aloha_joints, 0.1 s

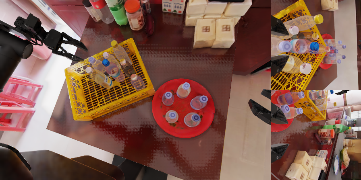R joints 42 -53 -37 -94 -44 -5 67, 349 -442 244, 59 71 -39, 77 -64 0, 46. L joints -26 59 -23 -85 26 -2 -88, 413 259 236, -9 -81 -58, -99 12 -1, 46. Camera 195 -181 731, 19 27 -94, 25 -94 -22
[-0.452, 1.029, -0.402, -1.486, 0.460, -0.027, -1.540, 0.44, 0.734, -0.917, -0.654, -1.635, -0.759, -0.095, 1.169, 0.44]

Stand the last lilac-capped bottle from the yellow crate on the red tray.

[-0.430, 0.999, -0.425, -1.498, 0.433, -0.033, -1.500, 0.45, 0.734, -0.917, -0.654, -1.635, -0.759, -0.095, 1.169, 0.45]
